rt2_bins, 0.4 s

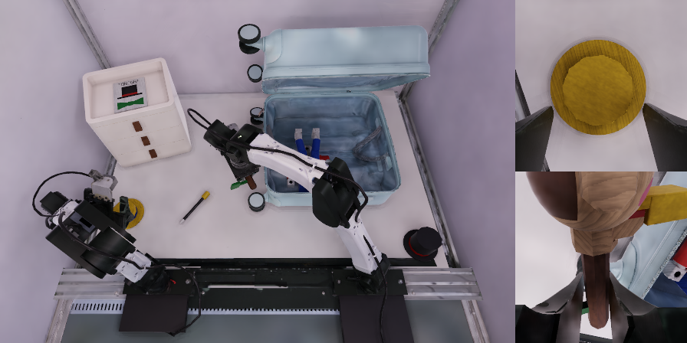R 302 49 135, 41 7 -91, 44 -89 13, 21. L 211 468 53, 68 -17 -71, -25 -97 0, 85. Camera -198 -24 971, 52 4 -85, 1 -100 -4

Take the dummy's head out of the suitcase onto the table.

0 128 156 102 130 130 135 255 128 128 128 128 128 128 1
